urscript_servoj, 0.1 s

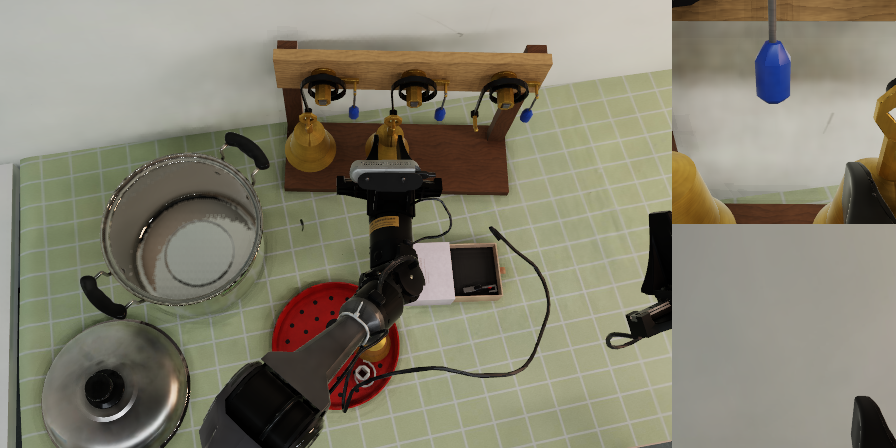R joints 8 35 -32 -10 -22 21, 243 -249 452, 91 19 36, 26 -95 -17, 21. L joints -50 131 -92 -60 -44 48, 503 -65 140, 97 -16 -19, -17 -99 -2, 25. Camera 95 74 987, 33 -5 -94, -15 -99 0
servoj([0.1420, 0.6102, -0.5622, -0.1714, -0.3816, 0.3612]) # right
rq_move(202) # right
servoj([-0.8750, 2.2931, -1.5990, -1.0420, -0.7734, 0.8320]) # left
rq_move(190) # left

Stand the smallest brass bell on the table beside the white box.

servoj([0.2742, 0.6554, -0.4638, 0.0541, -0.4344, 0.0997]) # right
rq_move(199) # right
servoj([-0.9072, 2.2269, -1.4802, -1.0201, -0.8277, 0.7766]) # left
rq_move(189) # left
